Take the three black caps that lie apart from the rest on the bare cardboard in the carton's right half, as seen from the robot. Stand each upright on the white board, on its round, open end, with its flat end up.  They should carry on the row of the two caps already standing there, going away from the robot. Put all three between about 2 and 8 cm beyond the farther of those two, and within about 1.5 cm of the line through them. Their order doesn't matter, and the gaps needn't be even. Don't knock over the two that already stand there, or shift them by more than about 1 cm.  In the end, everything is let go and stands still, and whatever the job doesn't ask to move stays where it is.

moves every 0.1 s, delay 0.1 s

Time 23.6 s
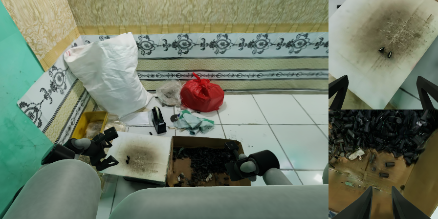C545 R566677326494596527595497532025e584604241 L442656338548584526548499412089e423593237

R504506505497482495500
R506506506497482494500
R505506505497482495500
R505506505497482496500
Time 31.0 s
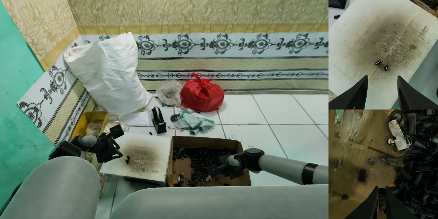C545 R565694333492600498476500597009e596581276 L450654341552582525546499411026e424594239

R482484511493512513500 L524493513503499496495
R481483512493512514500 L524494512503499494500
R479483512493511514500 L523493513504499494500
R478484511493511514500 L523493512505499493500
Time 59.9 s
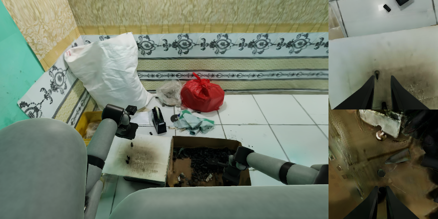C545 R567705323486596477544527586010e586589280 L456660365515593533596494472021e443600272

hold
hold
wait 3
R502494502
R503489503
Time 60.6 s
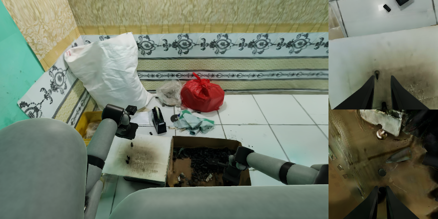C545 R567705323486596476544528585010e587588280 L456660365515593533596494472021e443600272

R504480507
R505474508
R494476514500507504500 L503498500505503497500
R485481518499514507500 L507494501509505493500
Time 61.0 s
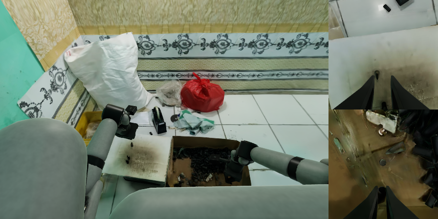C545 R568695326484596477547528584010e590585280 L457660366517592535595494470021e443600270

R478484520498515510500 L509494499510506492500
R473484519498515511500 L509495499511506493500
R472484519498515512500 L512495498511505493500
R473483519498515512500 L512495497511505493500
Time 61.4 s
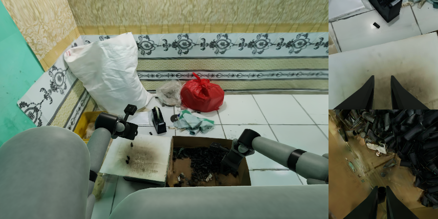C545 R560688335466592481561537570010e590584281 L461656366530583548592489461021e441603262

R474484518497515512500 L513495497512505493500
R472484517497514513500 L512494497512504493500
R471483518497514513500 L514495496512503493500
R474484517496514513500 L515494497513503494500
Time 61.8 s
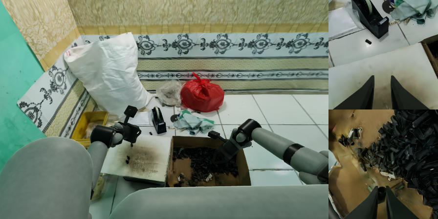C545 R550680343448584486567550555010e588586283 L466653366540569560588489454021e441605253

R474484517496514513500 L515494497513503494500
R474484517496514514500 L515494497513503494500
R473484517496513514500 L516493497513502494500
R474484517496513513500 L517493497513501495500
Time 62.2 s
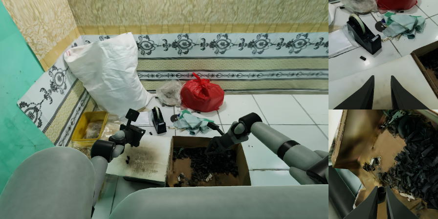C545 R540673350431572494565565538010e584588284 L472650365548553570585492448021e444607245

R474483517496513513500 L517493497514501496500
R474483517496513514500 L516493497514501496500
R474484516495513514500 L517495497513501496500
R475484517495513514500 L516497496514500497500
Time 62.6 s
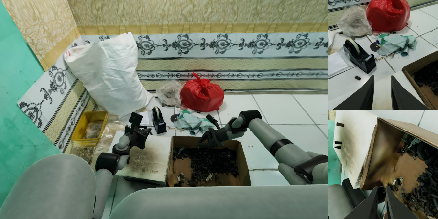C545 R531665357418558504557579522010e578591286 L479646364553534578583498444021e448609240

R474483517494513514500 L517495497514499498500
R474482517494513513500 L518496496514499498500
R474482516494512514500 L518494497514500498500
R473482516494512514500 L517495497514500498500
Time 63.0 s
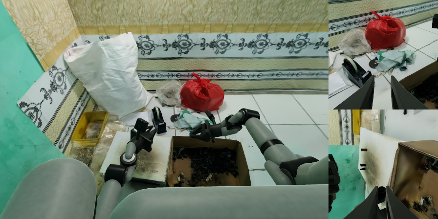C545 R522656365411542516543590506010e571594287 L486643363555515582582508444021e453611238

R474483516493512514500 L517494498515499499500
R474482516493512514500 L518494498514499499500
R475483515493511514500 L518492498514500499500
R477485512494509512500 L515492499512500499500
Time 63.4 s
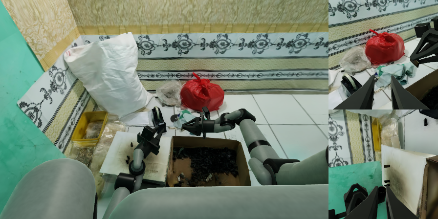C545 R513649372408528529526596490010e562596288 L493641361555497583582518446021e458612239

R482489509495507509500 L511493501510499500500
R487491507496505507500 L509496508505499500500
R490494506496504506500 L508499513
R491496505497504505500 L507498514
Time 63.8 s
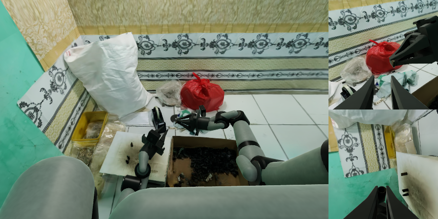C545 R508645375408520534515597482010e555597289 L497641362555491583582522447021e461613243

R492496504498503504500 L506498512
R493495503498503504500e499502499 L506500509
R495497503498503503500e501502498 L506499508
R496501503498503502500 L505499508
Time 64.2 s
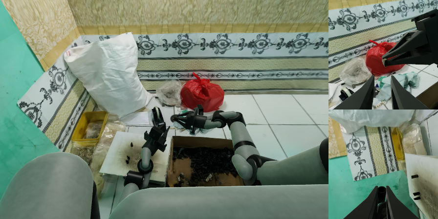C545 R504640376408515536508598480010e553596290 L498641365555491583582522447021e462613247

R499503503498503501500 L505498509
R499500503499503502500 L504498507
R497499502 L503497505
R499502501 L502498503
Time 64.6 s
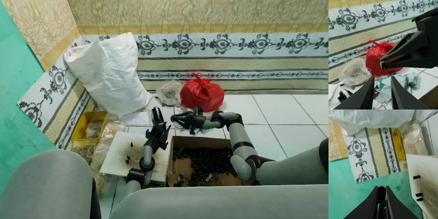C545 R504641376409515538507597477010e552597290 L499641367555491583582522448021e463613249

R501502501 L502498502
R501501502 L501498502
R501502502 L501498502
R500502501 L501498501
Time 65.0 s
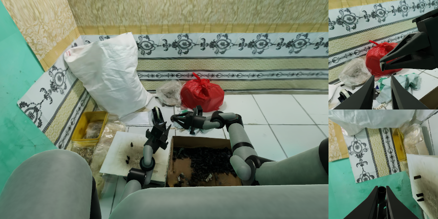C545 R504642377409515538507597477010e552597289 L499641368555491583582522448021e463613249

hold
hold
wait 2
L506500509
L511499518
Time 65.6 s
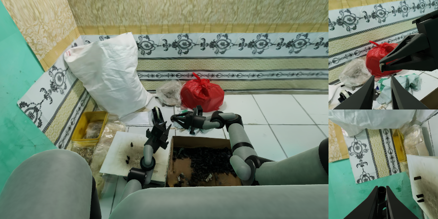C545 R504642377409515539507597477010e552597289 L500641369555491583583522448021e464612251

L510498518
L505498514
L501502508
L499501505
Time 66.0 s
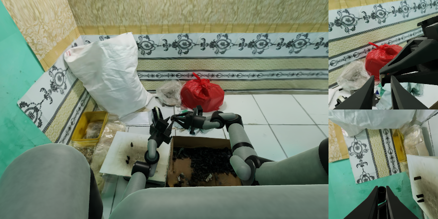C545 R504642377409515539507597477010e552597289 L504641374555491583582522448021e466612256

L499500503
Re506500500 L498500502
Re506500500 L498500502501500500484
R500502498 L498500501501500500484
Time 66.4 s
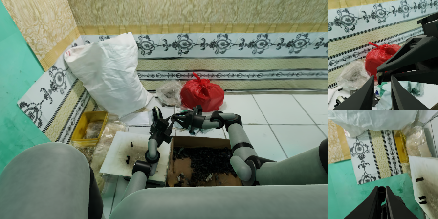C545 R504641378409514540505597478010e552597289 L504641375555490583583522448010e466612257

R501502499
hold
R499502498
R500502499
L500500500500500500506
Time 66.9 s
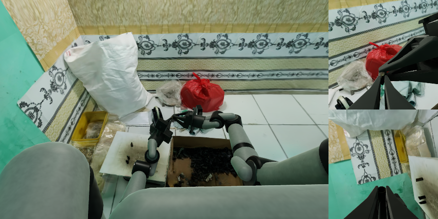C545 R504641377409514540506597478010e553597289 L503641375555490583583522448005e466612257

hold
R500501500500500500509
R500501500500500500509
R500500500500500500506
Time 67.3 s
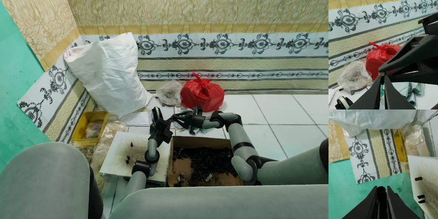C545 R504641377409515539506597478017e553597290 L503641375555490583583522448005e466612257

hold
hold
hold
R510499496 L495499490
R520497491 L489498481
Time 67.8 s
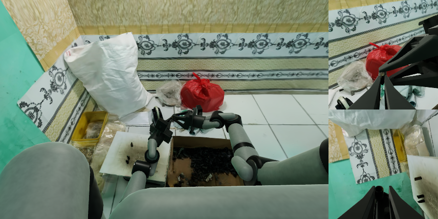C545 R504640377409514538505597478018e554598287 L503639374555489583582523448005e465612256

R523509486505502494500 L478506481497500492500
R520519482511503490500 L471517485494500485500
R512521478512503490500e516523459 L466520487491501486500
R513521479512503489500e516519460 L467519487488502488500
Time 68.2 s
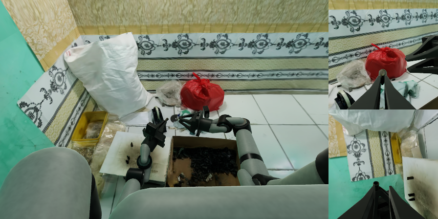C545 R511644371412518543515598490018e556604278 L493641368553485583585505447005e462612250

R513515486508502492500 L477514491491501493500
R513515486507503490500 L478515492488501498500
R513516484511504487500 L474518491483503498500
R516521479511505486500 L470517490481502501500
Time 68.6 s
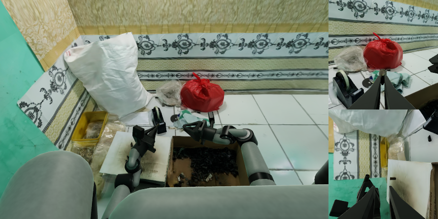C545 R517648366417523551529595504018e561609264 L483646365554496584583488445005e455611245

R519529474507505485500 L472519490480501505500
R520528474505506484500 L478515491482500506500
R519524477505506483500 L477515493482500507500e481493492
R511516486503503489500 L485510496489499505500
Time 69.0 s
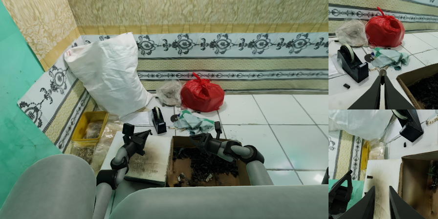C545 R525659356429535561550586509018e563612249 L474652362556522580583480448005e446608240

R512517487501503490500 L487508497490499506500
R518520485501505485500 L487512495485499508500
R514515488500504489500 L488508497490499506500
R512519484497503489500 L486505500491498507500
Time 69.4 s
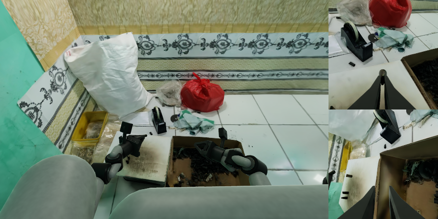C545 R531666351438545564563578506018e563613241 L470655360553539575585478451005e441606240

R518521485496504485500 L485508499486497509500
R521521485494504483500 L483507500485497511500
R520524483492503483500 L484505501485498511500
R518521485491502484500 L485507499485497512500
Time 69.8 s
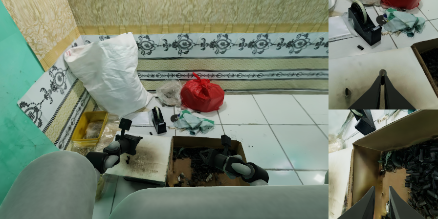C545 R539674345455563563579562496018e562612237 L464659359545561566589480459005e437604244

R517520486489501485500 L488506499485497512500
R517519488488500486500 L488506500485497512500
R516518490488499486500 L487505501486497512500
R516516494488499486500 L487504502486496512500
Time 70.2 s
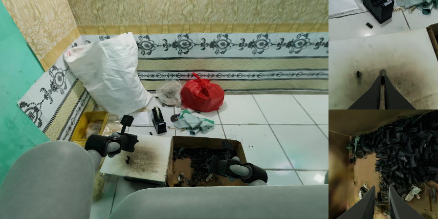C545 R547683338470581551590542486018e561613239 L460661358532580551593485466005e435602253

R514515494488498487500e484504517 L488506500485496513500
R514514494487497487500e482504519 L489505501486496513500
R512513495487498489500 L488504502487496513500
R515512497487497488500 L489504502486495513500
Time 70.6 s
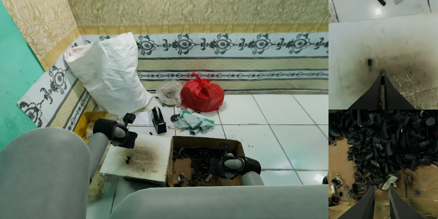C545 R552690334485593533596521483018e558613246 L456663357515593533596494473005e438600264

R514512497487496489500 L490504501486495513500
R510509499488496490500e488499525 L495510503493497507500
R509507500490496492500e485499522 L499516503
R502505502493498496500 L498521499
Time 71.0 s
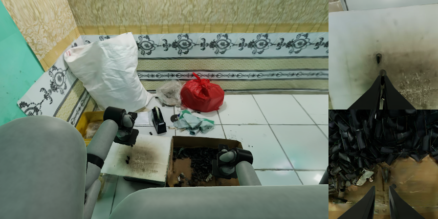C545 R557695332498599515599504487018e556613254 L454666358504597523597501477005e442598273

R505503501495499497500 L498517497
R504506501 L500508499
R504508502 L501503500
R502508503e489501504 L500503500e496497502
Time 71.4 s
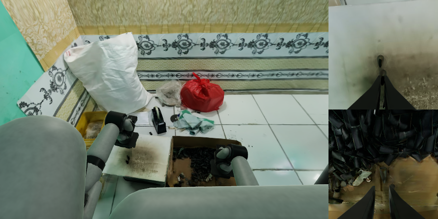C545 R558697331500600510599501488018e554612258 L453670357503597522598502478005e442598273

R502506505e487501504 L499503499e495497502
R497506505 L496501499
R498508503 L495500501
R502506503 L497501501
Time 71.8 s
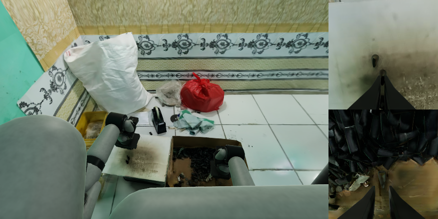C545 R558700331501600510599500488018e551612260 L455671356504598521597501477005e442598273

R502502505 L498500501
R501500505
R501500504
R501500503
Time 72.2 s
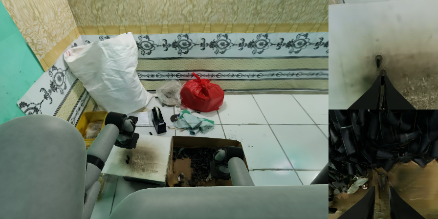C545 R558701332501600510599500488018e551612260 L454671357503598522597502478005e442598273

R501500503
R501500502
hold
hold
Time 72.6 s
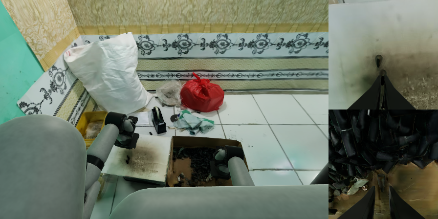C545 R559701332501599510599500488018e552611261 L454671357503598522597502478005e442598273

hold
R501503499498495500500 L500504500
R502506497495491500500 L501507500
R503506499496493499500 L501508499
R502505500498498499500 L502507499
R500505500 L502505499
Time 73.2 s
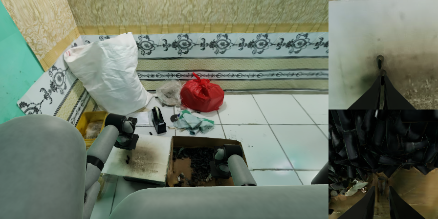C545 R559703333500600507600500495018e554610264 L453673356503598522598502478005e442598274

R500506499 L502504499
R501505500 L503504499
R501505500 L503504499
R501505500 L503503499
